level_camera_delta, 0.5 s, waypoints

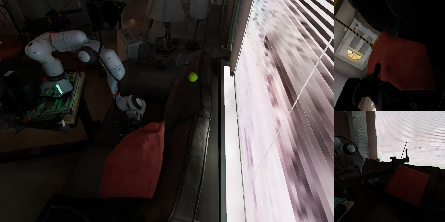R -247 1001 778, -16 14 -98, 84 54 -6, 89. Camera 1218, 0 68 73, 100 0 0

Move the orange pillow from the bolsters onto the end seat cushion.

R500501498500500500442
